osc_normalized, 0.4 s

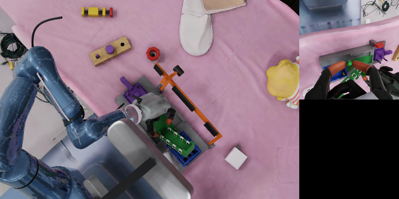R 229 -17 140, 21 31 -93, 10 94 34, 13, tips 28 107 108, 23 118 136, 4 69 73, -14 77 68, -33 79 67. L 320 44 107, -23 -59 -78, 95 5 -31, 40, tips -17 91 122, -3 126 150, 7 71 81, 25 77 72, 45 80 77. Camera 223 -9 1374, 10 11 -99, 74 -67 0

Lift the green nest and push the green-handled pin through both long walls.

[-0.008, 0.049, 0.012, 0.040, 0.015, 0.030, 1.00, 0.000, 0.000, 0.000, 0.000, 0.000, 0.000, 0.000, 0.000, 0.000, 0.000, 0.000, 0.000, 0.000, 0.000, 0.000, -0.021, -0.020, 0.012, -0.046, 0.017, 0.008, 1.00, 0.000, 0.000, 0.000, 0.000, 0.000, 0.000, 0.000, 0.000, 0.000, 0.000, 0.000, 0.000, 0.000, 0.000, 0.000]
